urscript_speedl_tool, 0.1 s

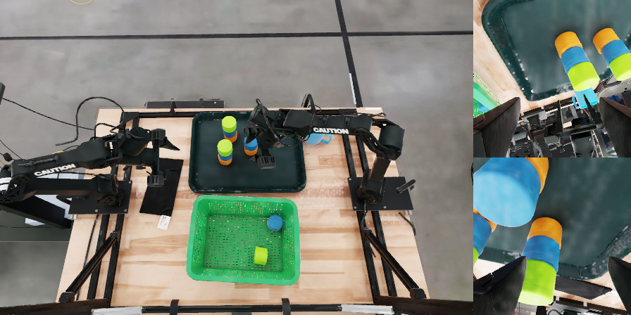R 35 909 443, -52 85 0, 20 13 -97, 62. L -208 843 379, 69 69 22, 0 -31 95, 61. Camera 1036, -1 91 42, 100 1 0

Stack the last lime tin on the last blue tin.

speedl(in_tool([-0.098, 0.115, 0.002, -0.30, 0.05, -1.11]), a=5) # right
rq_move(55) # right
speedl(in_tool([0.000, 0.000, 0.000, 0.00, 0.00, 0.00]), a=5) # left
rq_move(56) # left
